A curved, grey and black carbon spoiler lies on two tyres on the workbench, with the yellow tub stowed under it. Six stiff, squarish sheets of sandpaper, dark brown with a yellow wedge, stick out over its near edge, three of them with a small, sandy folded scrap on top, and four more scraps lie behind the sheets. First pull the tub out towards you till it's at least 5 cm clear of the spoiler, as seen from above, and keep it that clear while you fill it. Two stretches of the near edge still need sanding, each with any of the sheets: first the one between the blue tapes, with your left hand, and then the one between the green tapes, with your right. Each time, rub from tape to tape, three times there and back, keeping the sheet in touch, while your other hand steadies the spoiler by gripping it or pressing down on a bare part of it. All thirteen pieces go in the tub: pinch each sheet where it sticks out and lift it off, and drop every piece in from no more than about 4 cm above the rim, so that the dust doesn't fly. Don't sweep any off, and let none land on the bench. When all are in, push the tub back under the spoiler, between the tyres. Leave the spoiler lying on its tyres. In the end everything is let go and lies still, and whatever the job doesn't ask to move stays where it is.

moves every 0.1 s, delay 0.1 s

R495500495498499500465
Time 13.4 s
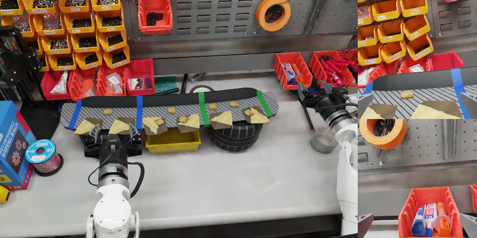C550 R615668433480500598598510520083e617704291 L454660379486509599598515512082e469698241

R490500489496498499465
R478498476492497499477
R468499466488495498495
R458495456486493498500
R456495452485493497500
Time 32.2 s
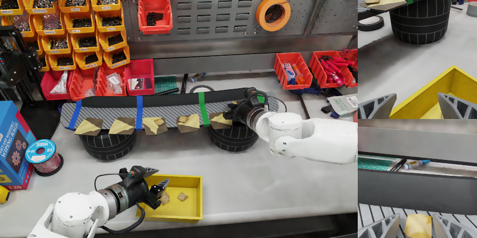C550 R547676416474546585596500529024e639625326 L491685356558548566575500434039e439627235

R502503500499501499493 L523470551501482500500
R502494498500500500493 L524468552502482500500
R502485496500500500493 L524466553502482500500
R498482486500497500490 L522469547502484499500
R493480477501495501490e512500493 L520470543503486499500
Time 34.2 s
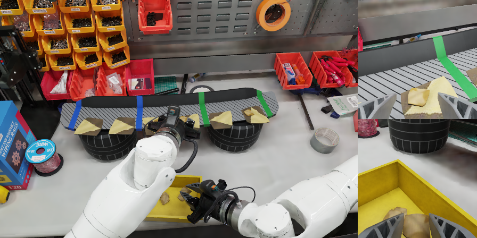C550 R504696344433547558565500576024e623642334 L504667391523547585597500474039e440655268

R497501498
R498499501500500501490
R498498501
R499498500500500500504
hold
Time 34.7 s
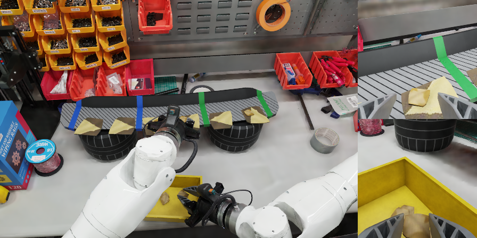C550 R503698343433548557565500576024e622643334 L503667391523547585597500474039e440653268

R499497501
R499498500501500501490
hold
R500501499500500500504
hold
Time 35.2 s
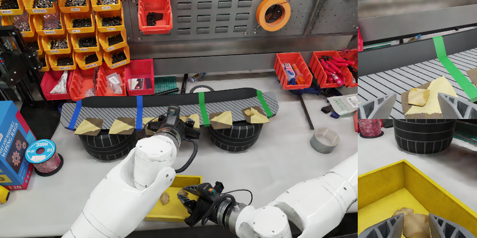C550 R503697343432546557565500576024e621642334 L503667391523547585597500474039e440653268

hold
hold
R500500500500500500518 L502506505500504500500
R500500500500500500518 L504512511500508500500
R508496501500500500512 L502520517499510501500
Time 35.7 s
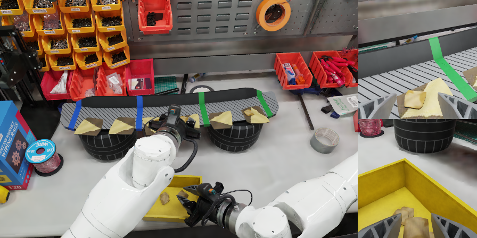C550 R503697343433547557565500576034e623642334 L505668392527546585595500470039e440653268

R517493502 L504524519499512500500
R531485508 L502520514499508500500
R541480513 L499514508
R545476530500506500500 L502505503500500500477
R543477543500510500500e545494474 L501503500500500500477
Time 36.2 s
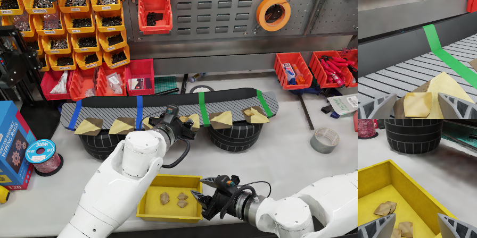C550 R518691349434548558567500575040e640637327 L506675398537547580591500458031e441655271

R544473548501512501500e541498473 L500502500500500500486
R548473546501513501500 L501502500500500500491
R547473548501513500500 L501494498500500500491
R544473550501513500500 L501486497499500500491
R543473555501513501500 L498482489500503500490
